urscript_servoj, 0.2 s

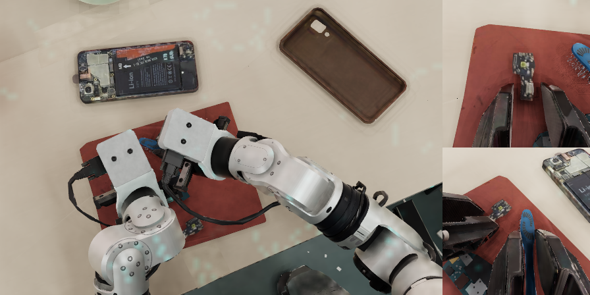R joints -42 -14 24 -7 17 57 12, 342 31 35, 55 64 -54, 75 -66 -1, 11. L joints -38 9 -7 -11 -71 73 75, 329 81 13, 64 2 -77, 2 -100 0, 21. Camera 86 49 933, 24 -10 -97, -37 -93 0
servoj([-0.7395, -0.2386, 0.4207, -0.1148, 0.3006, 0.9971, 0.2161]) # right
rq_move(219) # right
servoj([-0.6650, 0.1636, -0.1202, -0.1968, -1.2473, 1.2716, 1.3130]) # left
rq_move(188) # left

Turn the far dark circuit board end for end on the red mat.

rq_move(255) # right
servoj([-0.6586, 0.1660, -0.1233, -0.1938, -1.2473, 1.2707, 1.3080]) # left
rq_move(226) # left
